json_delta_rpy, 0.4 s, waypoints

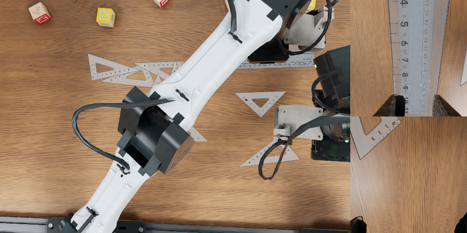R 222 -182 87, 3 1 -100, 100 -3 3, 73. L 371 -72 103, 1 -2 -100, -100 -3 -1, 27. Camera 139 2 851, 13 11 -99, 3 -99 -11

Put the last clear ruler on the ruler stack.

{"right": {"rotation": {"roll": 0.1, "pitch": 0.0, "yaw": 0.1}, "grip": 0.71}, "left": {"position": {"x": -3.0, "y": -1.6, "z": -16.1}, "rotation": {"roll": 2.2, "pitch": 0.1, "yaw": -0.1}, "grip": 0.22}}
